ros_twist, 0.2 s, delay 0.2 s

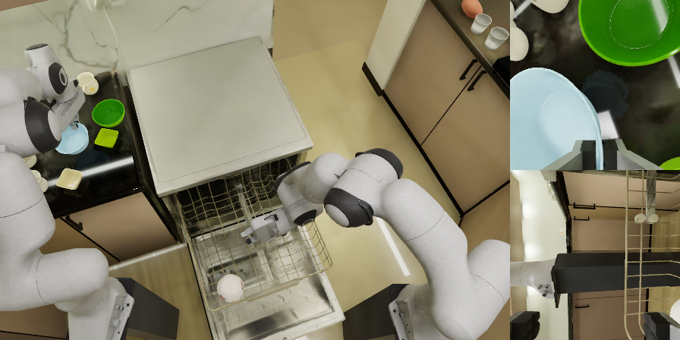R 236 51 -106, -43 89 -15, 4 -14 -99, 78. L 569 656 92, -37 -10 -92, 93 0 -37, 5. Camera -155 1 1207, 45 2 -89, 3 -100 -1

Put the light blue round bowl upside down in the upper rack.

right_twist: {linear: {x: 0.067, y: -0.016, z: 0.074}, angular: {x: 0.44, y: 0.22, z: 0.01}}
right_gripper: {position: 0.078}
left_twist: {linear: {x: -0.118, y: -0.274, z: 0.029}, angular: {x: -1.19, y: -0.30, z: -0.29}}
left_gripper: {position: 0.000}
